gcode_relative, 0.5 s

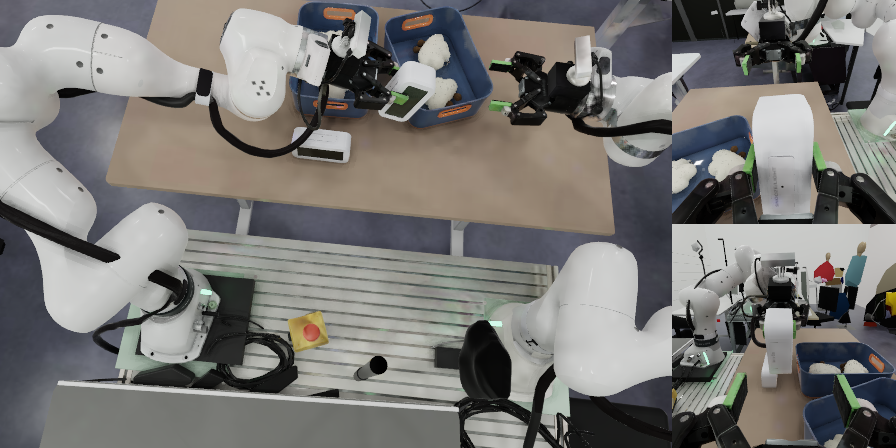R 421 -220 251, 2 100 1, 100 -2 0, 82. L 407 -57 237, -1 -95 -31, -100 2 -1, 47. Camera -145 28 987, 32 2 -95, 10 -99 1

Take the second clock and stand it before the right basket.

T1 G91 G1 X-1.3 Y-64.0 Z8.0 A0.0 B0.0 C0.0 S81.7
T2 G91 G1 X-18.1 Y-19.6 Z-46.2 A26.7 B-0.1 C-0.3 S7.4
